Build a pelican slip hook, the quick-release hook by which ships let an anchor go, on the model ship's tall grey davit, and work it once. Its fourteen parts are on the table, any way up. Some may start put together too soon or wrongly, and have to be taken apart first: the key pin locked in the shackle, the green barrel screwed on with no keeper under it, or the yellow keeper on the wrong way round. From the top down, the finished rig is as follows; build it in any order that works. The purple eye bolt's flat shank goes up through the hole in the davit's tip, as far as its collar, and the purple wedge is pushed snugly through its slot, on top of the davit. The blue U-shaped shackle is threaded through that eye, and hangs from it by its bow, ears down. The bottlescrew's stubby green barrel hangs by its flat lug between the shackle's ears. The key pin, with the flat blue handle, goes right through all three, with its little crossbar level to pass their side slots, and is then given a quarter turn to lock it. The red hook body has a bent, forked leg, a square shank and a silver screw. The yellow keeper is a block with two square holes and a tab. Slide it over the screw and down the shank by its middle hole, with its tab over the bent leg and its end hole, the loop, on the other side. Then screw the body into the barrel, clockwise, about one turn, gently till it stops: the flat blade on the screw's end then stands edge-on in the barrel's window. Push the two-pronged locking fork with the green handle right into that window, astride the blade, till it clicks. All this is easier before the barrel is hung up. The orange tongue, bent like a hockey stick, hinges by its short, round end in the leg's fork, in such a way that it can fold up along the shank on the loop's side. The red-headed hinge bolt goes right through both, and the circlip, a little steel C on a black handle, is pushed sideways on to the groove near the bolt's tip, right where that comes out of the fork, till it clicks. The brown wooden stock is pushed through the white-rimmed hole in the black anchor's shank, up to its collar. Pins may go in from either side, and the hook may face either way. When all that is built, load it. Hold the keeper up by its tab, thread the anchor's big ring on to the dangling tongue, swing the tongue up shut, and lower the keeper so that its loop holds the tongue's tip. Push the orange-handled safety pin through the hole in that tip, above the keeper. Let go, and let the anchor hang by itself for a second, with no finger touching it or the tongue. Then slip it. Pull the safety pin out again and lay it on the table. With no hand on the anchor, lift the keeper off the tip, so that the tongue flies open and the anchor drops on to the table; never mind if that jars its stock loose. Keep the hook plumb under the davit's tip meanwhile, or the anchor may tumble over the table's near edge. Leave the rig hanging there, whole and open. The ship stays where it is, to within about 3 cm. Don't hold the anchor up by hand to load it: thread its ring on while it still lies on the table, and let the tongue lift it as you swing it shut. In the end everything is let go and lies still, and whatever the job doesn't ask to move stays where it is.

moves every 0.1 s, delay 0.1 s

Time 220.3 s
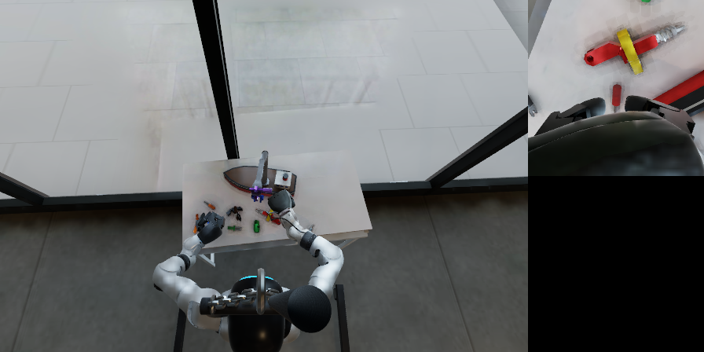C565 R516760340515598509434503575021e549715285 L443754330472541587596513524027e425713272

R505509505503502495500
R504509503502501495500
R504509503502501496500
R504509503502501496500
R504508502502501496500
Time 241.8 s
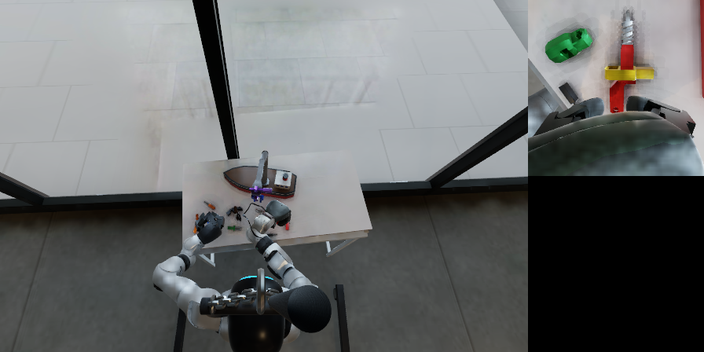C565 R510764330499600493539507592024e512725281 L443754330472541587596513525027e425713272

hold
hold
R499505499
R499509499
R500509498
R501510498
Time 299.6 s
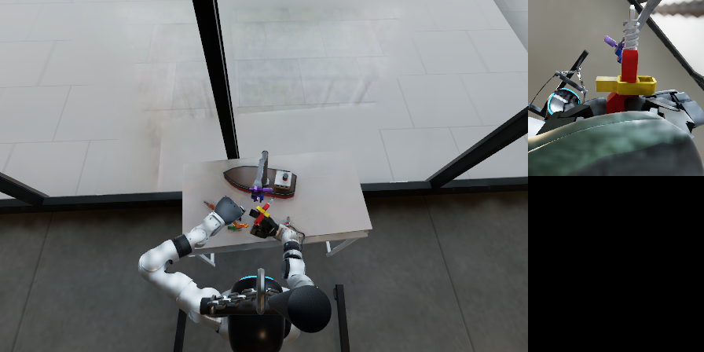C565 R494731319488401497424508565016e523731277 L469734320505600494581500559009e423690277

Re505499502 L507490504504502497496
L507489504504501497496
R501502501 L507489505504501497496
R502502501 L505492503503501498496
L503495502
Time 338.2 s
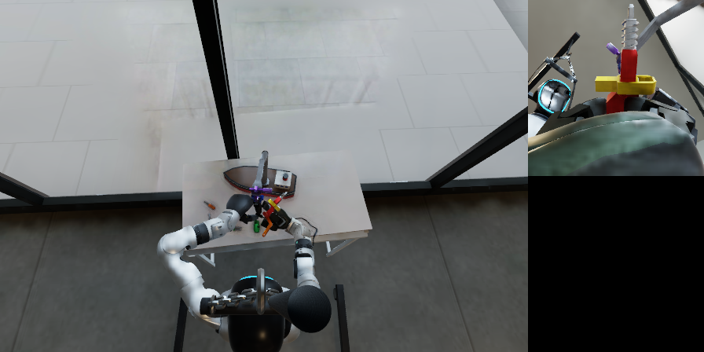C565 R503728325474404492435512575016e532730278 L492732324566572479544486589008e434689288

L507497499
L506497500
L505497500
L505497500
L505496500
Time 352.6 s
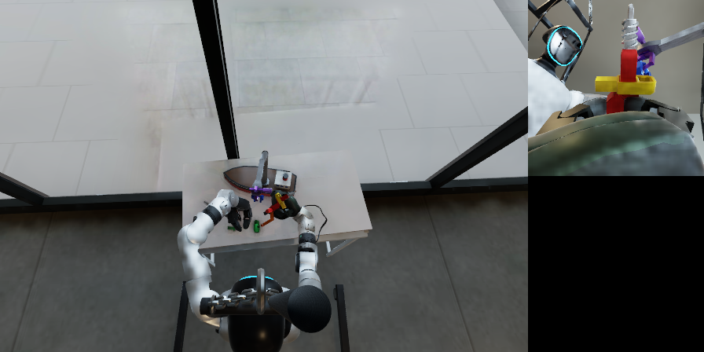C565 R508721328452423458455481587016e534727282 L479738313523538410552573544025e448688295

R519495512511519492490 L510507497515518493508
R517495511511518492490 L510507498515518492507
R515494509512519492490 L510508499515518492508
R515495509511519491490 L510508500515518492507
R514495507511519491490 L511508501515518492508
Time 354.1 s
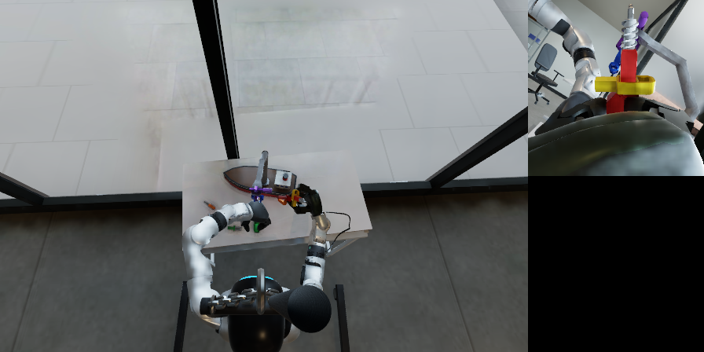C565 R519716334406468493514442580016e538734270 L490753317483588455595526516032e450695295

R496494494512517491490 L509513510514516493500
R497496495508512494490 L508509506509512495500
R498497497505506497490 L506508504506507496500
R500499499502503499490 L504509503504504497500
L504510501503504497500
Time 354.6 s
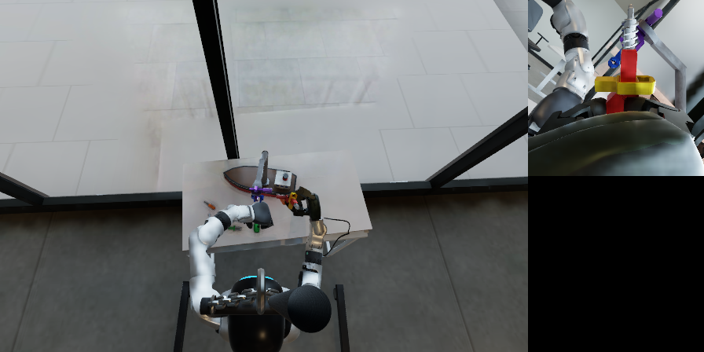C565 R518714332403476504520433571016e536736267 L491758319482594471598519503032e454699295

L504508501503504497500
L503507501502503497500
L503507500502503497500
L504507500502503498500
L503505501502502498500
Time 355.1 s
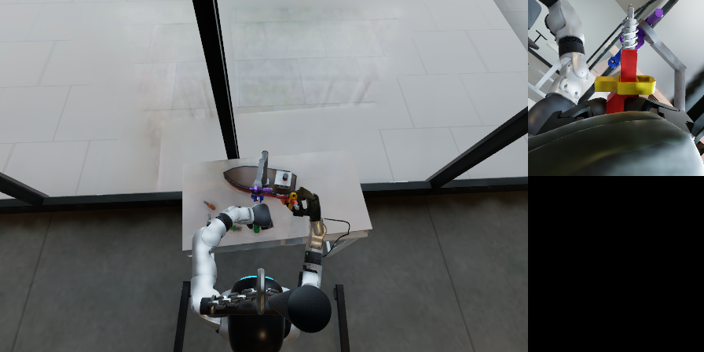C565 R518714332403476505521433571016e536736266 L492762320483595475598517500032e455702295

L503502501
L503500500
L504499499
L504499498
L503499498
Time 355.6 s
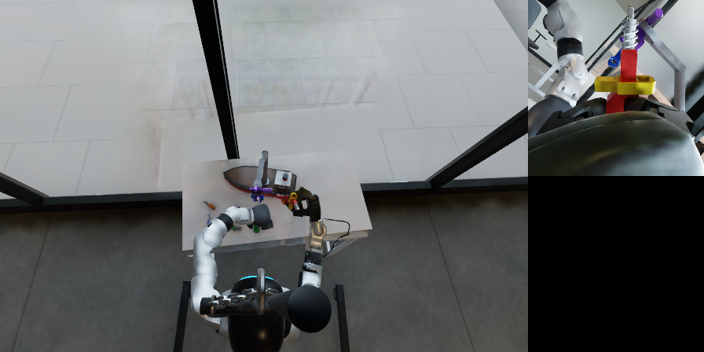C565 R518714332403476506521432571016e536736266 L492763320483596476599517498032e456703295

L503499499
hold
hold
hold
hold
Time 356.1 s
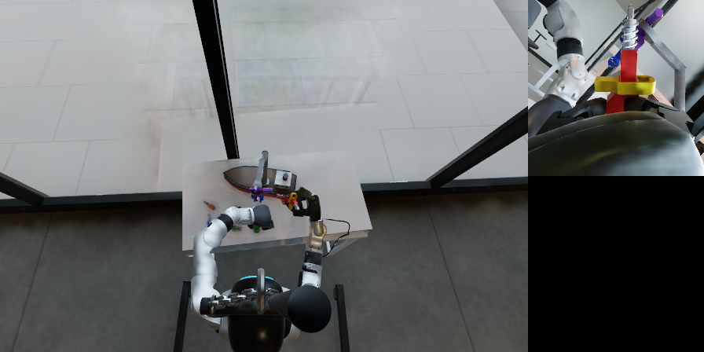C565 R518714332403476506521432571016e536736266 L492763320484596476599516498032e456703295

L499506499
L498511499
L498511500
L496510500
L496509500
L496510499
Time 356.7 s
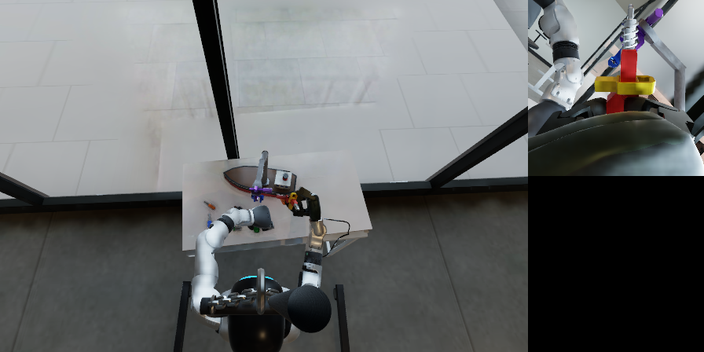C565 R518714332403476506521432571016e536736266 L492767320485596476599515499032e457706294

L497509500
L497506500
L497505500
L497506499
L497506500500501502496
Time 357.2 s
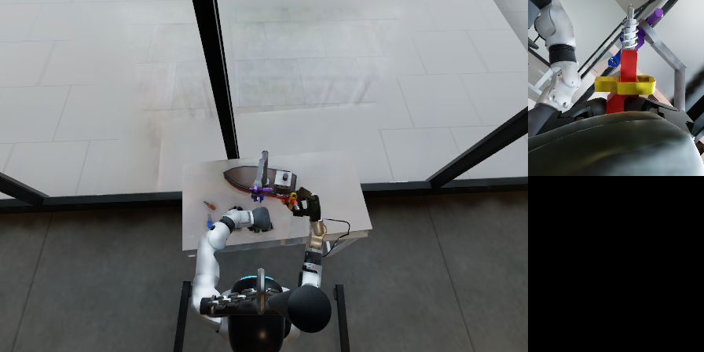C565 R518714332403476506521432571016e536736266 L492770319486596476599515499032e459708294

L498504500
L497502500501501502491
L497502499500501502492
L498502499500501501471
L498502500500501501473
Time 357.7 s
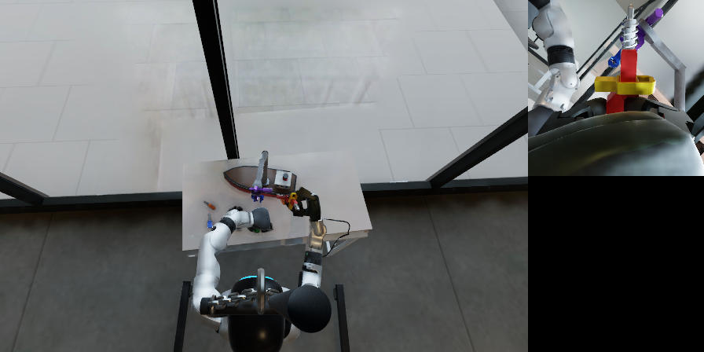C565 R518714332403476506521432571016e536736266 L492770319485596476599515498026e459709293

L498502500500500501480
L498501500500500501480
L498501500500500501480
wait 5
L499488499500499501490
L499475499500498501490
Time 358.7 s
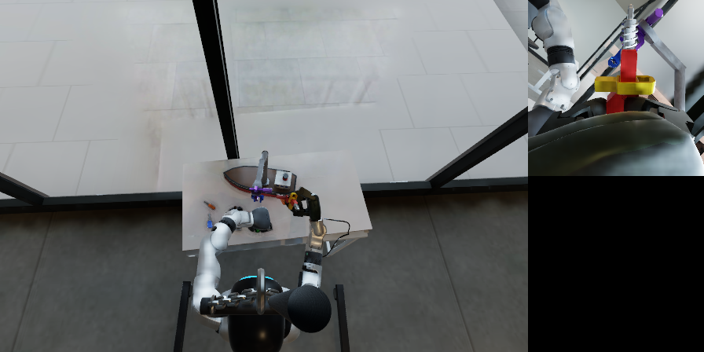C565 R518714332403476506521432571016e536736266 L491770320484596476599516498024e459708293

L505477498499491498490
L511486499500484496490
L510494500500479497490
L507494502501477498490
L506495501500477498490
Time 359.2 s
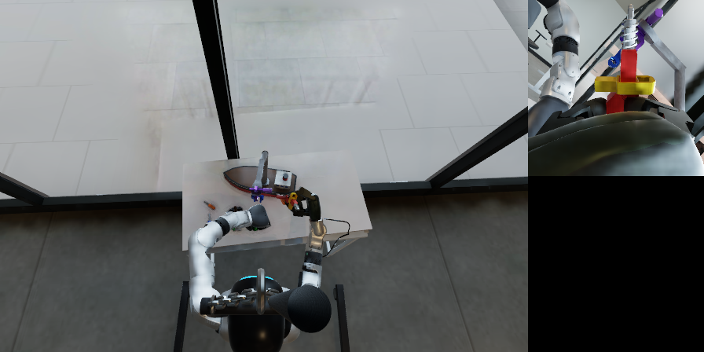C565 R518714332403476506521432571016e536736266 L490765320486596474597519517024e451703294

L506495502500477497490
L505496502500477497490
L505495503501477497490
L505495503501477498490
L505495503501477498490
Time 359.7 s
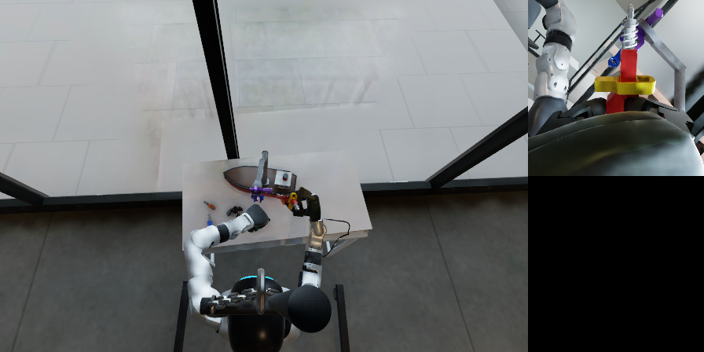C565 R518714332403476506521432571016e536736266 L490765320497596471584518551024e448704293

L504496502501477498490
L506496502501478498490e501511497
L506495502501478498490e503512497
L506494503502478497490
L506492505503478498490
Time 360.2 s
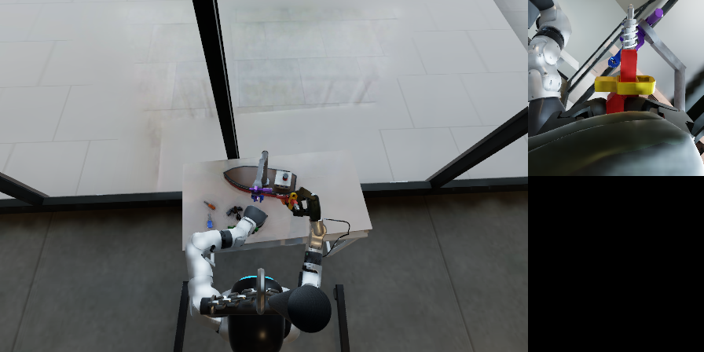C565 R518714332403476506521432571016e536736266 L490765320507595471561519577024e449708292

L505494505502478498490
L505494504502478498490
L504495504502478498490
L503495505503477498490
L502495506503477498490
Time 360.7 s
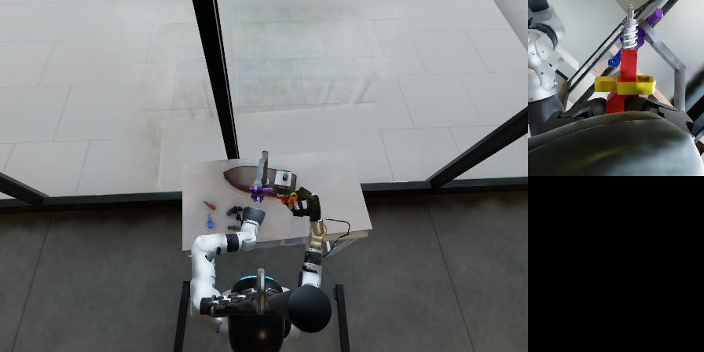C565 R518714332403476506521432571016e536736266 L491765320515596475536518591024e453712291

L501496506503476499490
L502496505502477499490
L501496505502477499490
L501496506502477499490
L500497505502477499490
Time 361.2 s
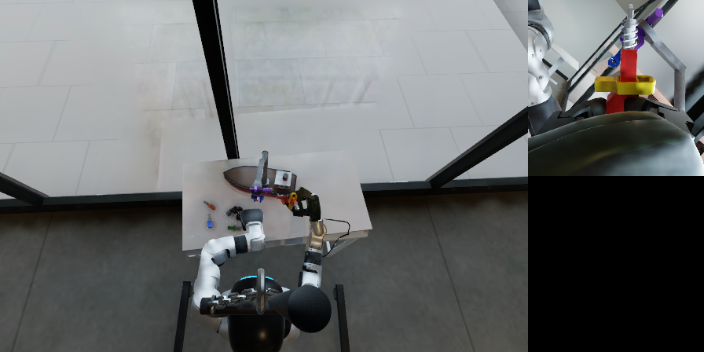C565 R518714332403476506521432571016e536736266 L492765320523596483500518598024e461717289

L500497505502477499490
L499497506503477500490
L499497506503477500490
L500499502501477500490
L502500501500478499490
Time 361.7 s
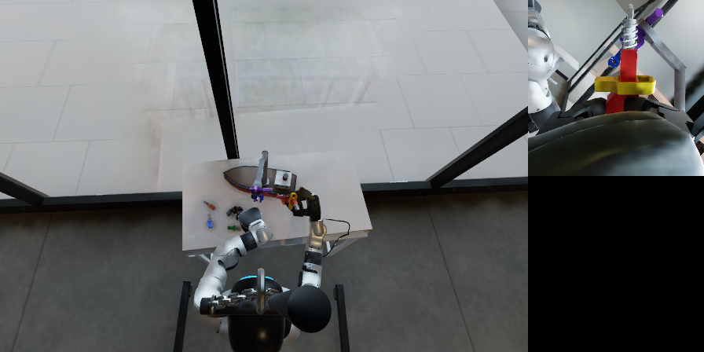C565 R518714332403476506521432571016e536736266 L491765322526596494469515594024e468719287

L502504501500485499490
L502506503502493499490
L502506505503498499490
L502503504503500500490
L503503503
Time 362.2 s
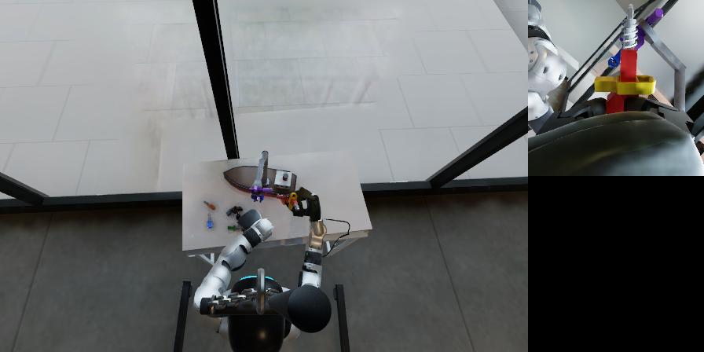C565 R518714332403476506521432571016e536736266 L491768322528596497452517586024e473718286

L504503504503502500490
L504505503503502500490
L503505504503502500490
L503502504503502500490
L503499503502502500490
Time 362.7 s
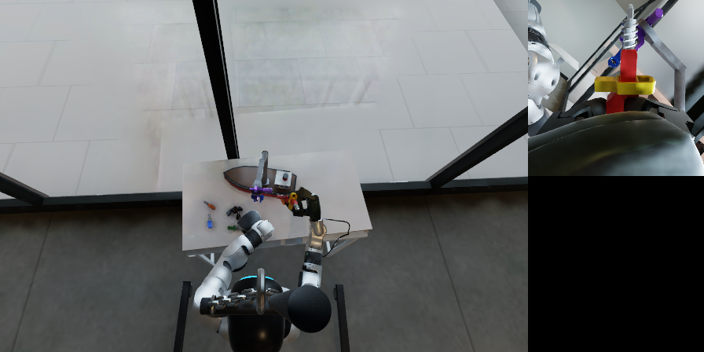C565 R518714332403476506521432571016e536736266 L491770322527596497452516586024e474718286

L503499502
L503499502
L504499502
L503499502
L503499502502502500490
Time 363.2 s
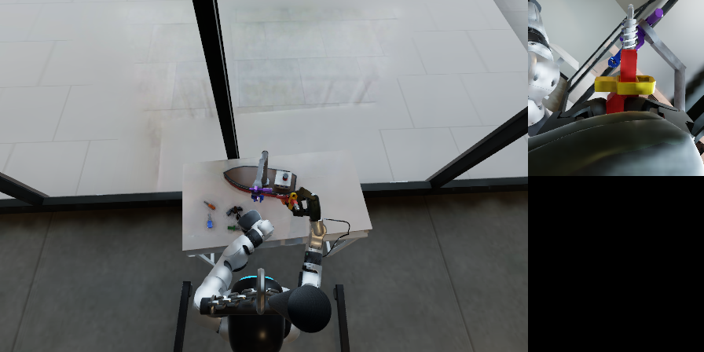C565 R518714332403476506521432571016e536736266 L491770322527596497452516586024e475717286

L503499501
L502499501
hold
hold
hold
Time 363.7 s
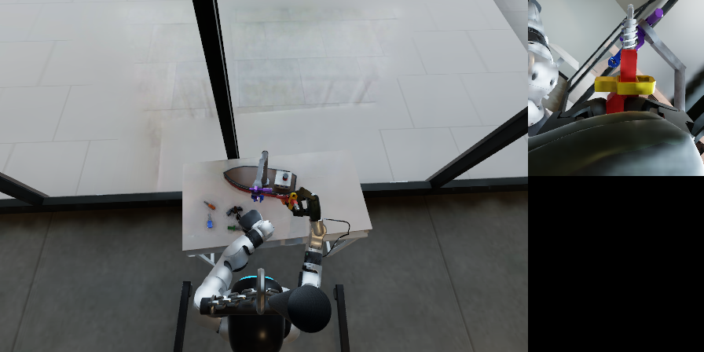C565 R518714332403476506521432571016e536736266 L492770323528596498453515587024e475717286

L500500500500500500514
L500500500500500500509
L500500500500500500505
hold
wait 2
L500498500500500500514
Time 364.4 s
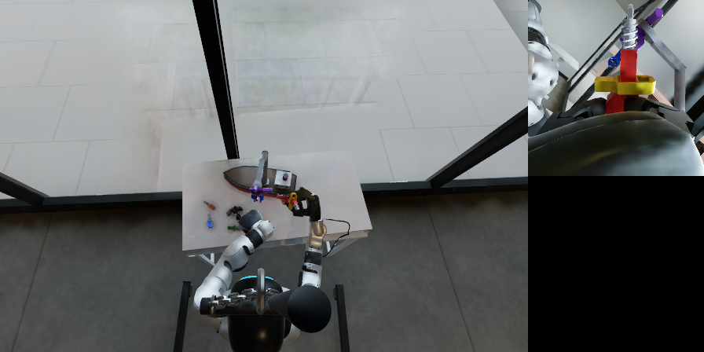C565 R518714332403476506521432571016e536736266 L492770323528596498453515587025e475717286

L500496500500500500514
L500497500500500500512
L500499499500500500509
L499500499500499500507
L499500499499499500506
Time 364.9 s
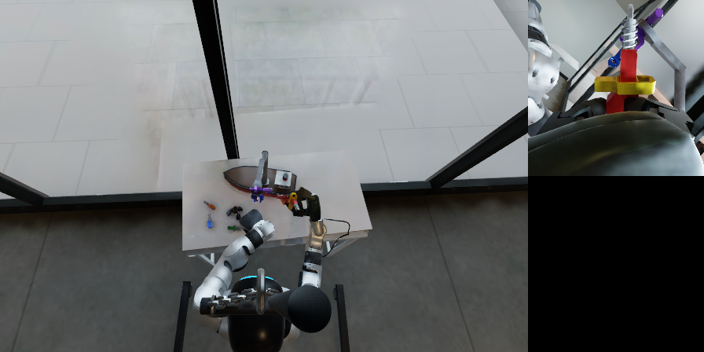C565 R518714332403476506521432571016e536736266 L493769323528596499455514588033e475717286

L499500499499499500505
L499501499499499500505
L500500499499500499505
L500500500500500499505
L500500500500500500505
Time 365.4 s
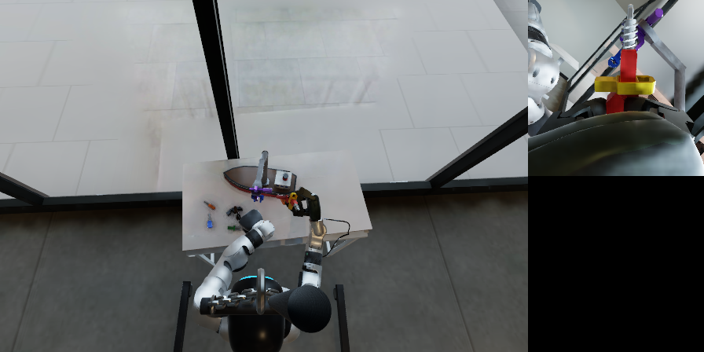C565 R518714332403476506521432571016e536736266 L492769323528596499454515588034e474718286

L500501499500500500505
L499501500500499500505
hold
hold
hold
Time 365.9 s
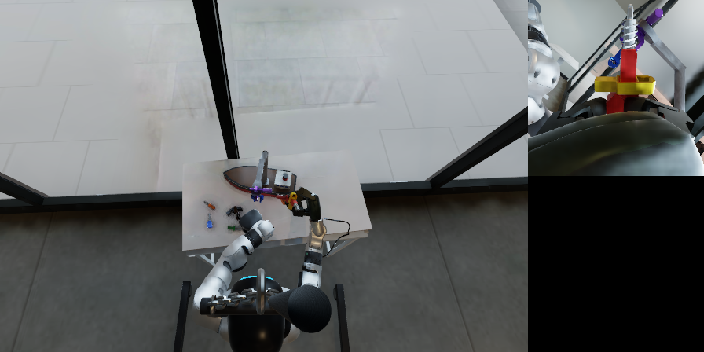C565 R518714332403476506521432571016e536736266 L492769322528596498453515587034e473717287

L497486502
L496472503
L487463501503507497496
L478463498505512495500
L472475492507518494500
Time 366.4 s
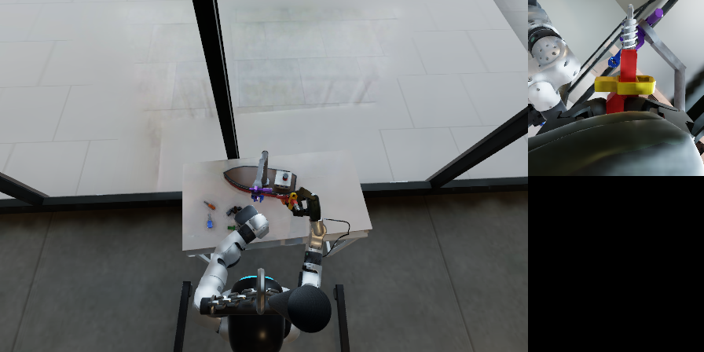C565 R518714332403476506521432571016e536736266 L483759326526596504455509589034e463715288

L477485487508521492500
L476495488510522491493
L476498491511522491493e445477486
L475502494511520492495e453477483
L484507493509519492500
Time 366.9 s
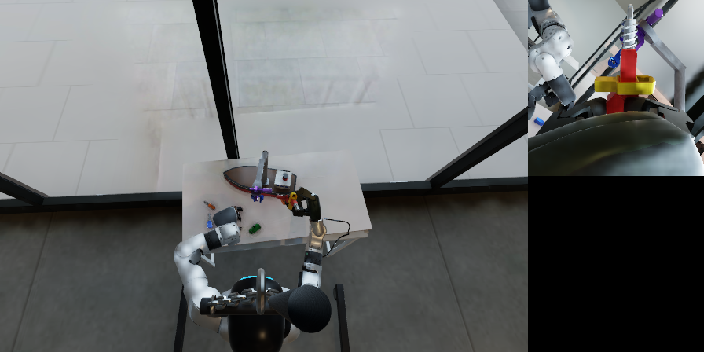C565 R518714332403476506521432571016e536736266 L468756322536593507482500598030e437709286

L487505497509515493500
L492509499506511495500
L496510501505507496500
L497510503504504497500
L494508504503502499500
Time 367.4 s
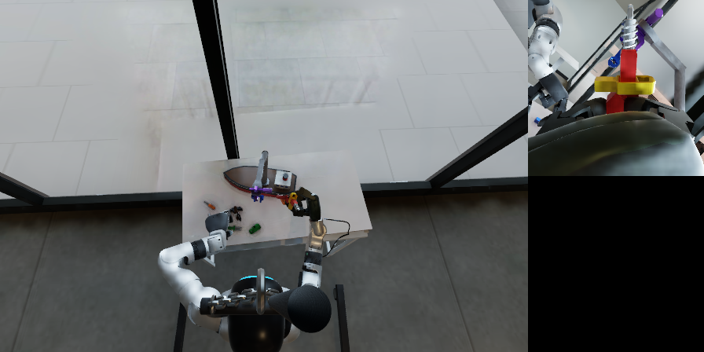C565 R518714332403476506521432571016e536736266 L465761320544589508498493600030e429706281

L494507505503502499500
L494506504503501499500
L494506504502501499500
L495506503502501499500
L495504503
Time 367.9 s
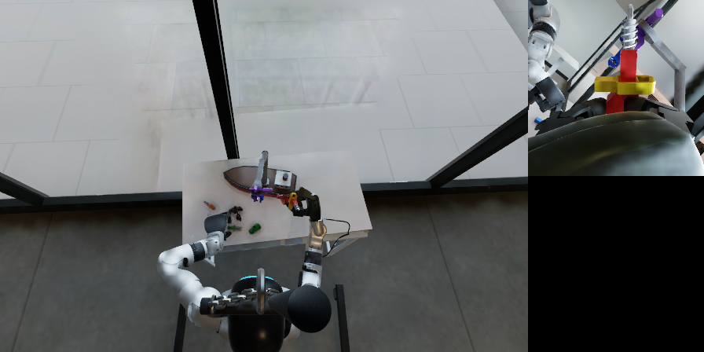C565 R518714332403476506521432571016e536736266 L463765320546589508501490600030e428708280

L497501503
L498499503
L498499503
L498499503
L498499503
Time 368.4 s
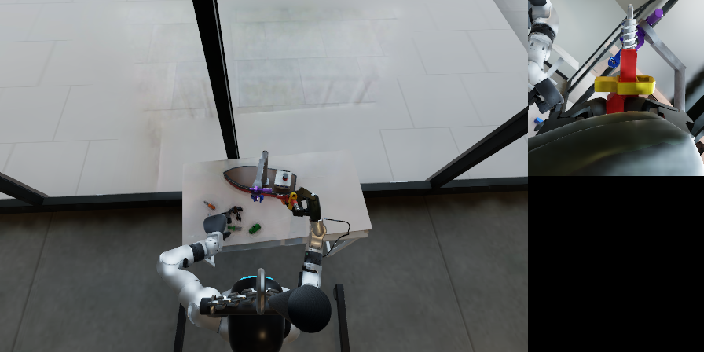C565 R518714332403476506521432571016e536736266 L462766320546588508501490599030e428708279

L499498502
L499498502
hold
hold
hold
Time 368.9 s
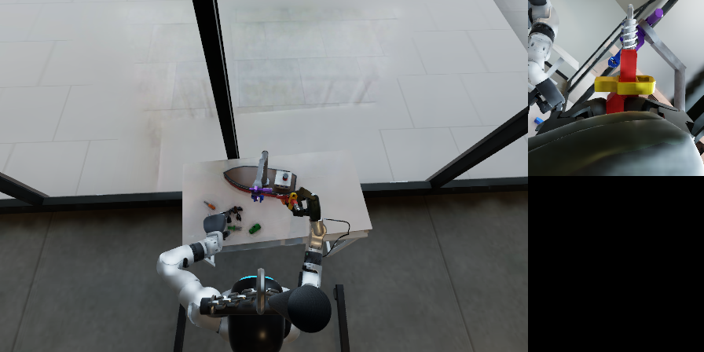C565 R518714332403476506521432571016e536736266 L462765321546588509501489599030e429709279

L500500500502500506500
L501500500503500512500
L501499500504500517500
L501499500504500518500
L502505500502500512500
L501510500501500506500
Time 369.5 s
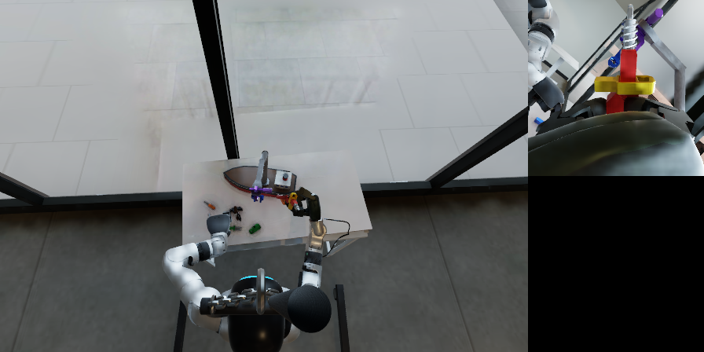C565 R518714332403476506521432571016e536736266 L463766321529595513504485599030e432710282

L500511502
L500511501
L501507501
L501506501
L502506501
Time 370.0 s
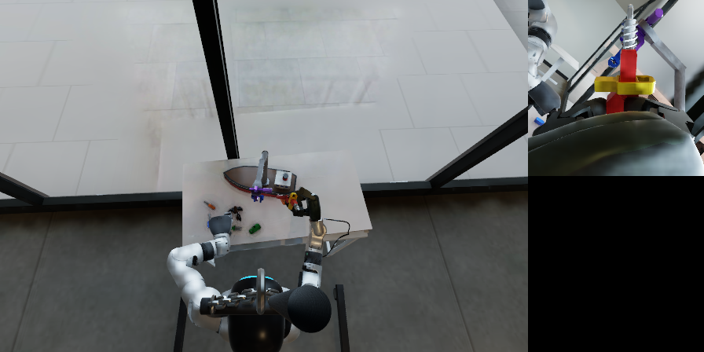C565 R518714332403476506521432571016e536736266 L463769322527595514503484599030e434713282

L501506500500500500493
L501506499500500500493
L501506499500501500485
L501506500500501500488
L501504500500501501481
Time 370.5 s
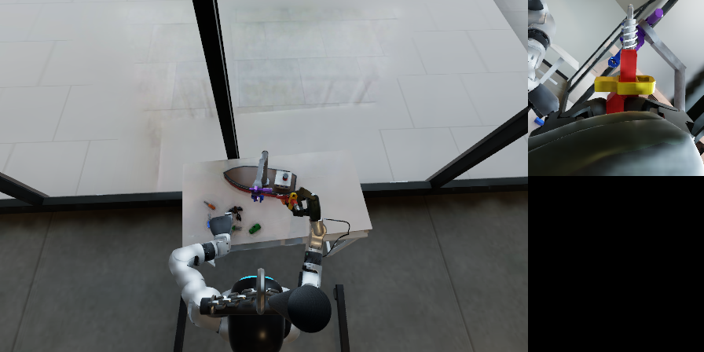C565 R518714332403476506521432571016e536736266 L463771322527595515503484599017e435714282

L501503499500501501486
L501502498500501500494
L501501499500501500495
L501502499499500500495
L501502499
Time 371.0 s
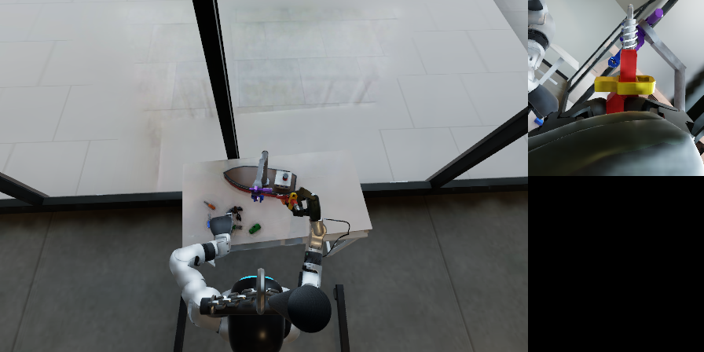C565 R518714332403476506521432571016e536736266 L463772322527595515503483599009e435714282

L500501499
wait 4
L500486499
L500470499
L504460485498500497495
L505458473497497494495
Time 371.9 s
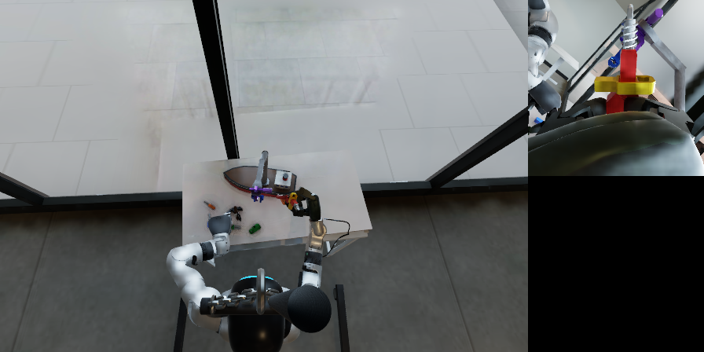C565 R518714332403476506521432571016e536736266 L462767321526596513503486599009e434712283

L522472481496497493495
L536485498497498494495
L540494511498498496495
L534497519500496498495
L533499522500497498495
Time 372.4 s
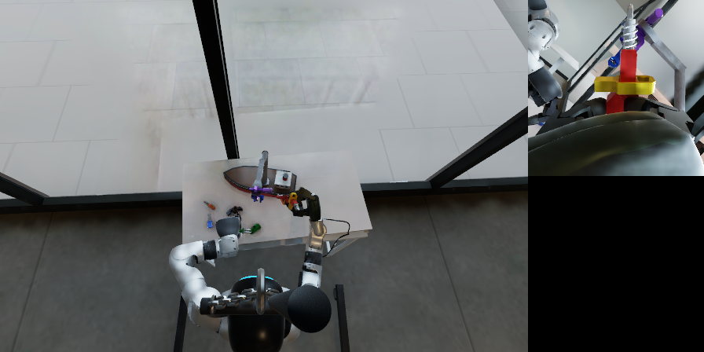C565 R518714332403476506521432571016e536736266 L475759316533594506500494600009e437712285

L533500523501497498495
L532501524500497498495
L532503525501497499495
L530504527501497500495
L529508525501497499495
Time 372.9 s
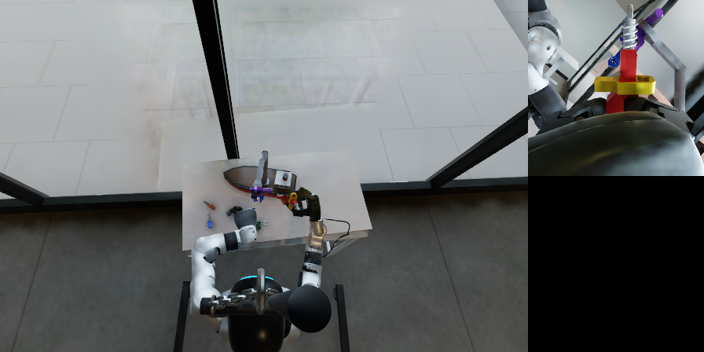C565 R518714332403476506521432571016e536736266 L493761324536593504497497600009e455713290

L525510523
L516510521502498500495
L515507518
L508504516503499501495
L503505512503499501495
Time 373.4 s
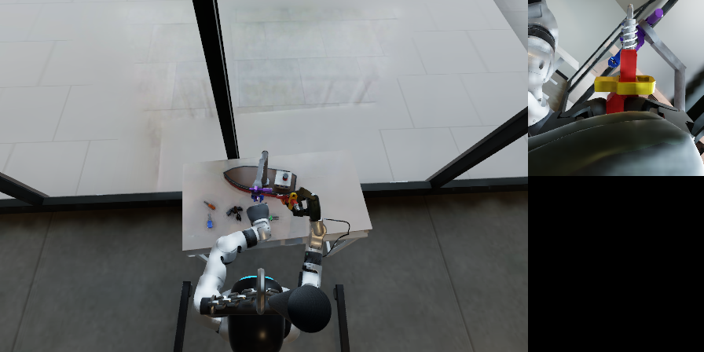C565 R518714332403476506521432571016e536736266 L502766330537593503495499600009e469714290

L500506508503500500495
L498506507503500501495
L499505504
L498504504503500502495
L499505503
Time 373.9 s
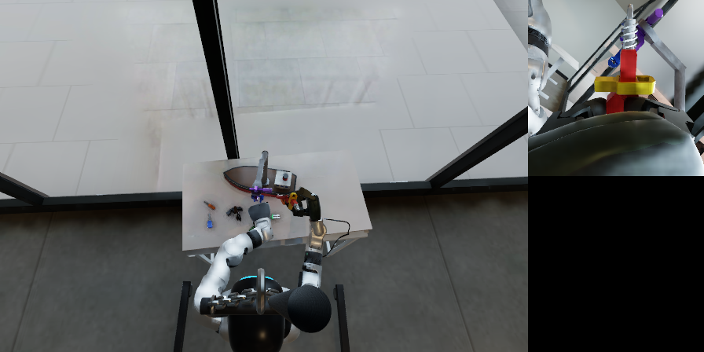C565 R518714332403476506521432571016e536736266 L503769332538593505493498600009e474715288

L498506503
L499506503
L498503503
L499500504
L499499502
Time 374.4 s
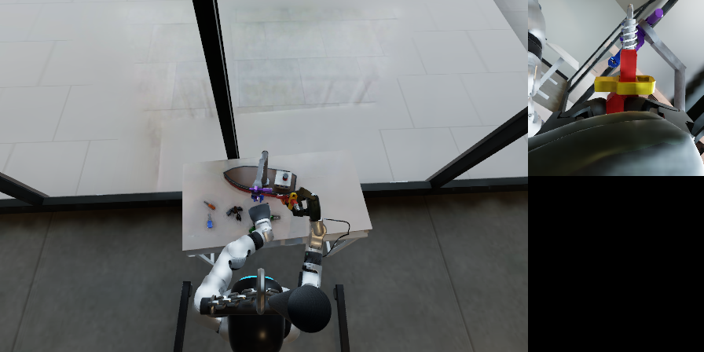C565 R518714332403476506521432571016e536736266 L503772332538592505493497600009e476716287

L497499503
hold
L499499502
hold
hold
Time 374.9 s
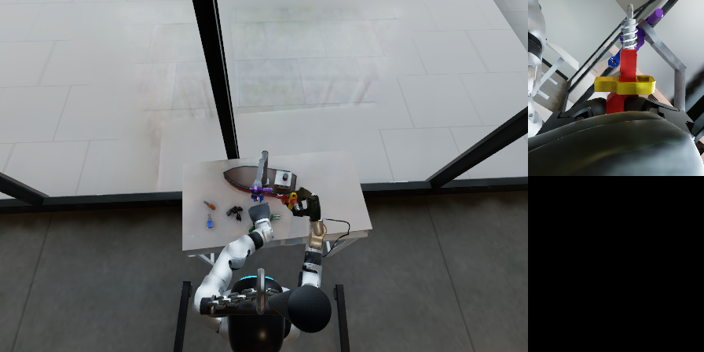C565 R518714332403476506521432571016e536736266 L502772332537593506494496600009e476716287

hold
hold
L500500501500500500514
L500500501500500500512
L500498500500500500519
L501496499500501499516
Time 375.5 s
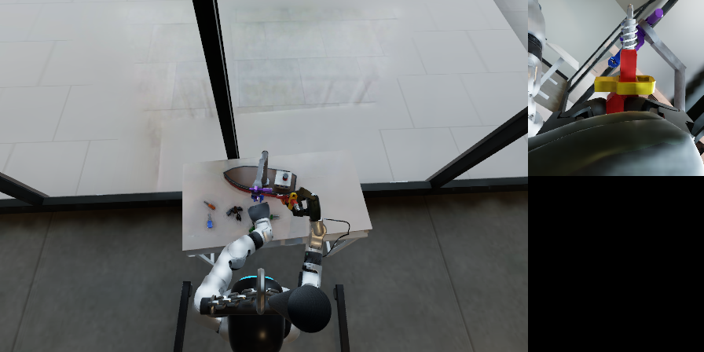C565 R518714332403476506521432571016e536736266 L502772333536593507494495600013e475716287

L503496498500501499513
L502497500499500499509
L501498501499499499507
L501499500499499499506
L502499499499500499505
